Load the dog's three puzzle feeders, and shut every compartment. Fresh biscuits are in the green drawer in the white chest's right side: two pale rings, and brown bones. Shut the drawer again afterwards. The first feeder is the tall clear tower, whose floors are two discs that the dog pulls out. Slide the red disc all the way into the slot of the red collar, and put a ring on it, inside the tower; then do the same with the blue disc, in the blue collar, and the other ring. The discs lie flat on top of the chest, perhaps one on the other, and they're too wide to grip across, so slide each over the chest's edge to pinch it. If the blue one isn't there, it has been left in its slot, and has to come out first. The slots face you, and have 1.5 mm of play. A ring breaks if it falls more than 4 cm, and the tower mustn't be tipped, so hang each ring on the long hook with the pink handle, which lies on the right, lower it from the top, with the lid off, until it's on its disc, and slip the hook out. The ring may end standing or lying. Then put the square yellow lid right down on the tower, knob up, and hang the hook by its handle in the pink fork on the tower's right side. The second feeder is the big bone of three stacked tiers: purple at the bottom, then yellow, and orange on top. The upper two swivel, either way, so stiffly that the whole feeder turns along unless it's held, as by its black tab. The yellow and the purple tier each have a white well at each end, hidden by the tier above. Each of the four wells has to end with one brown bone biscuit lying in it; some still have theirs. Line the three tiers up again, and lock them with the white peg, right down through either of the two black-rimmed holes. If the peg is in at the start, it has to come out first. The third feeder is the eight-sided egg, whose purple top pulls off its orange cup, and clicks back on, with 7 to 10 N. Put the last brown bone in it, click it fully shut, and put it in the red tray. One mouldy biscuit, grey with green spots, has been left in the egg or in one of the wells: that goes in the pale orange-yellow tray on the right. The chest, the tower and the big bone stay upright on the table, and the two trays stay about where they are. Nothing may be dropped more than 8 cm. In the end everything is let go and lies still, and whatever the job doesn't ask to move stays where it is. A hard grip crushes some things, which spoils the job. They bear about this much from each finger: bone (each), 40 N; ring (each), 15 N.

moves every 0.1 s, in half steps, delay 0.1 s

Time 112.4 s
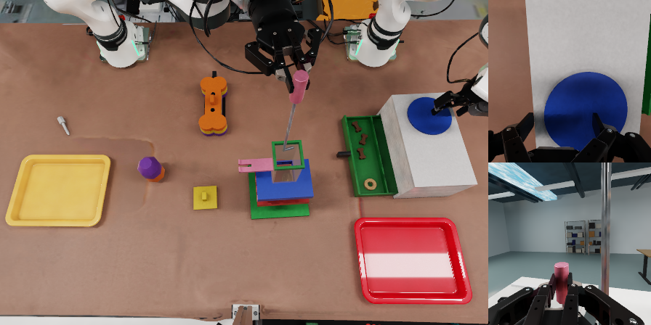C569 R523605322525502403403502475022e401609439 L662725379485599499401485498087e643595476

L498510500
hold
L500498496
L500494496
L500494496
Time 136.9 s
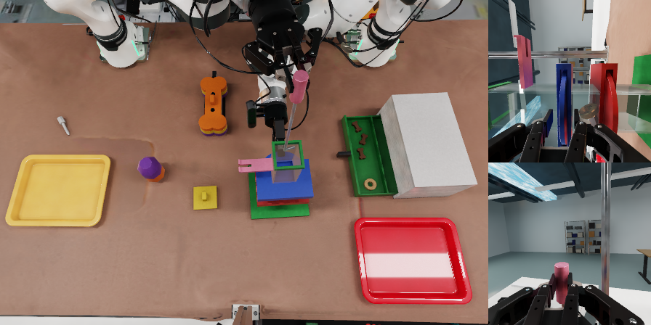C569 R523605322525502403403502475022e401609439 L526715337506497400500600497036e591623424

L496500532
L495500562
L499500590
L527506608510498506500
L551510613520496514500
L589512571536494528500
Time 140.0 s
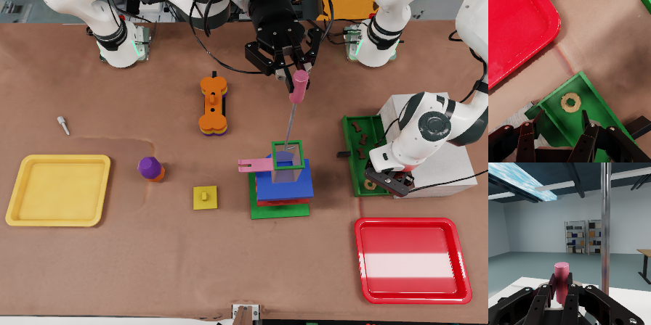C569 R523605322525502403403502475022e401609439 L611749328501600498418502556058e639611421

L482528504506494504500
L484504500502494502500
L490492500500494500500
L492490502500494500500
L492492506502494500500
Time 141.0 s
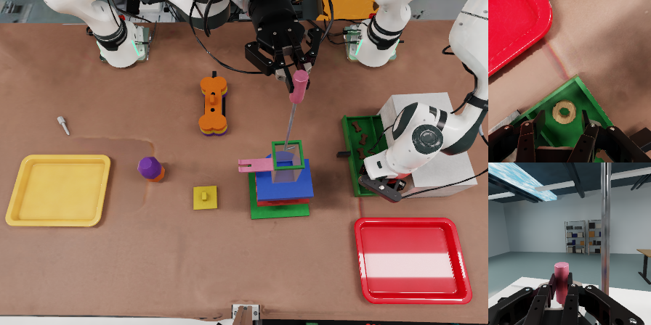C569 R523605322525502403403502475022e401609439 L608754328499600500416500555058e638615417

L504494506
L504498508
L502500508
L500502506
L500502506
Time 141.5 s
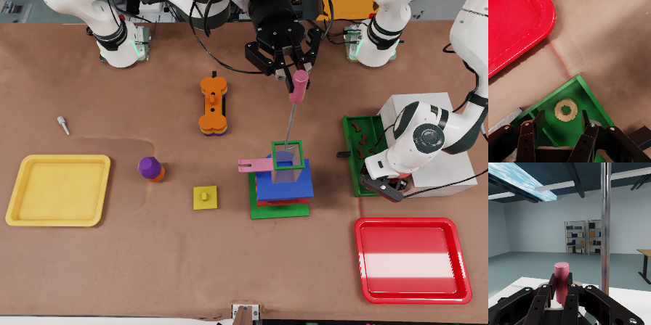C569 R523605322525502403403502475022e401609439 L609753328500600500416500554058e638614417

L500502504
hold
hold
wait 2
R496500514 L500508500500496502500
R490500526500502498490 L498516500500492502500
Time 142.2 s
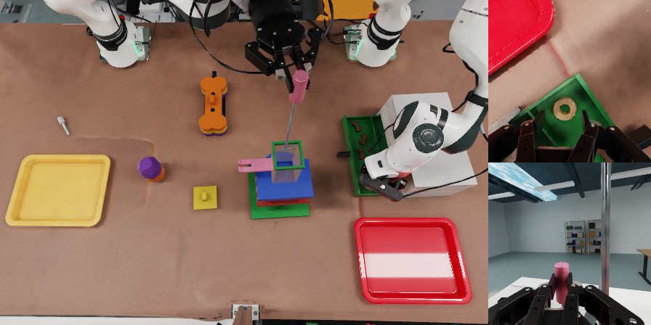C569 R523605322525502403403502475022e400608440 L609753329500600500416500554058e638614417

R479500556502504496490 L498526498498488502500
R465500582502506494490 L498532496498488502500
R445502623504508492490 L496536492498490502500
R426504651504510490490 L492538490498492502500
R412530671508512486490 L490538486498494502500
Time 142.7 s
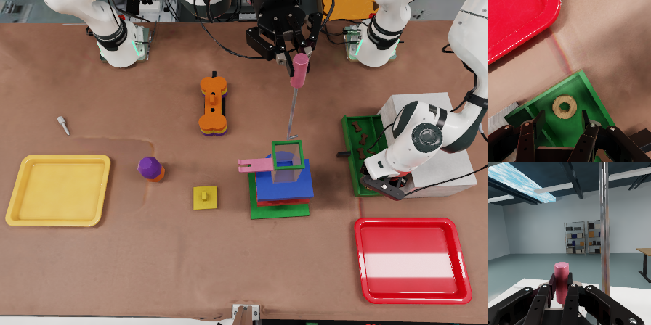C569 R521603337524501403403507477022e397604448 L610755330501600501412500547058e638614417

R404554679508514484490 L490538484
R420612641508516484490 L492534484
R439658599508516484490 L492530482
R463694550508516484490 L494526482
R484704520506514484490 L494524482
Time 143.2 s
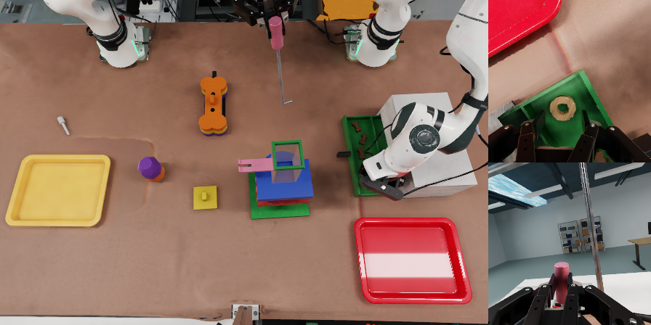C569 R514619359517503401403517484022e391598459 L609757331500600501411500546058e637615416

R500686504502510486490 L494524482
R514670498502508488490 L492524482
R516638498502506490490 L494522484498502502483
R516612500502506490490 L496518484498502500483
R508566502500504492490 L500510486498502500484
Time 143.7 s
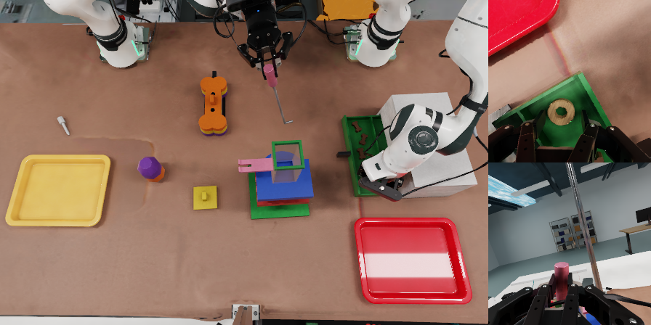C569 R515651359511504401404525490022e398602453 L608760330499600500411499546043e638616415

R504532502 L500502488
R502506502 L502500492
R500496502
R500496502
hold
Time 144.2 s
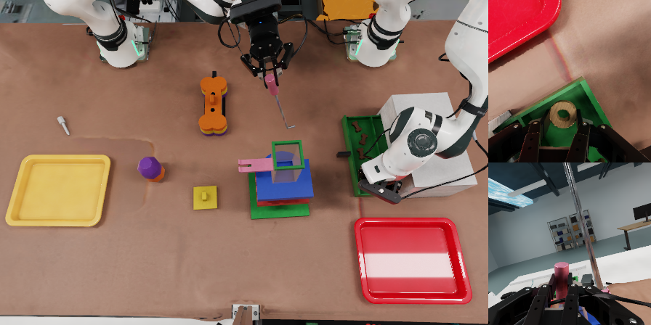C569 R516654359510504401404526491022e401604451 L608760328499600499412500547042e638618414

hold
hold
R498504500 L502484504
R498504500 L502468504
R498504500 L502434504
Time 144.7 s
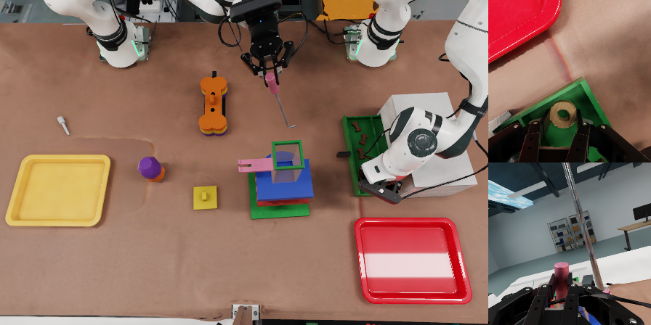C569 R516654359510503401404527491022e401604451 L608760328499600499412500547042e638617415

R498504500 L502400506
L490356526502504500500
L481324548504508500500
L455322593504520498500
L435334629504528498500
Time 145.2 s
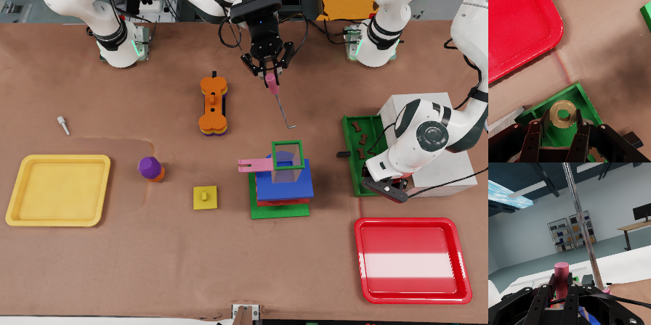C569 R516654359510503401404527491022e401604451 L604741326498600499413499548042e635610424

L422356661502534498500
L420374677502536496500
L426382679500534496500
L430386675500534498500
L424402657496524518500
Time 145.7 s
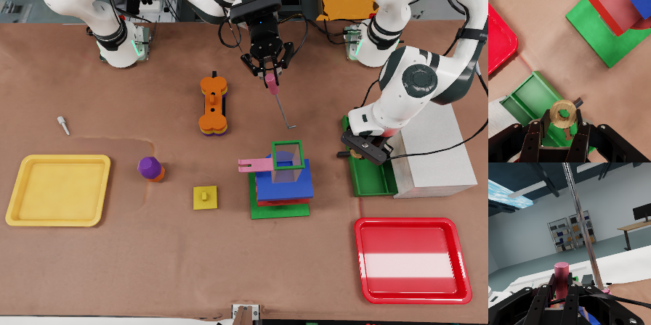C569 R516655359510503401404527491022e401604451 L584717350496600500425497566042e625598450

L418416639492516538500
L429446605491504554500
L447470575491496562500
L459490544493488566500
L462504528495484570500
